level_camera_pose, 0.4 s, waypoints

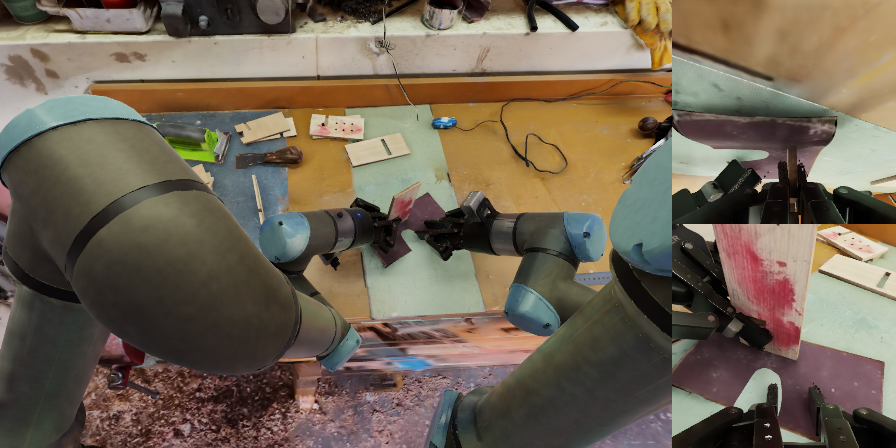R 208 727 392, -57 71 42, 60 0 80, 28. L 135 714 405, 68 58 44, -54 0 84, 7. Camera 742, 2 87 49, 100 -2 0
R552682348443571542560500580028 L534678351568558544446500584007

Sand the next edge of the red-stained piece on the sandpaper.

L546678359569558544446500584000
